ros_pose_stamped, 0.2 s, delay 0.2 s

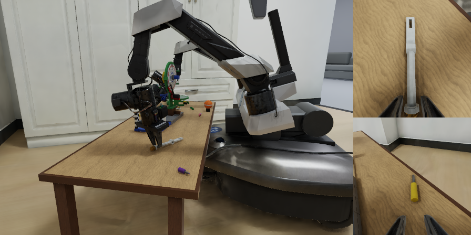R 478 -118 340, 42 56 -71, 79 -61 -1, 25. L 297 360 324, -13 -21 -97, -86 52 1, 24. Camera 76 1048 600, 21 -95 -25, -98 -21 0
right_pose: {position: {x: 0.4785, y: -0.1184, z: 0.3401}, orientation: {x: -0.830, y: -0.408, z: -0.339, w: 0.172}}
right_gripper: {position: 0.0254}
left_pose: {position: {x: 0.2967, y: 0.3603, z: 0.3236}, orientation: {x: 0.488, y: -0.864, z: 0.057, w: 0.109}}
left_gripper: {position: 0.0243}

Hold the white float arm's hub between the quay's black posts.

right_pose: {position: {x: 0.4784, y: -0.1185, z: 0.3400}, orientation: {x: -0.831, y: -0.408, z: -0.338, w: 0.172}}
right_gripper: {position: 0.0261}
left_pose: {position: {x: 0.2951, y: 0.3554, z: 0.3135}, orientation: {x: 0.490, y: -0.862, z: 0.062, w: 0.108}}
left_gripper: {position: 0.0000}
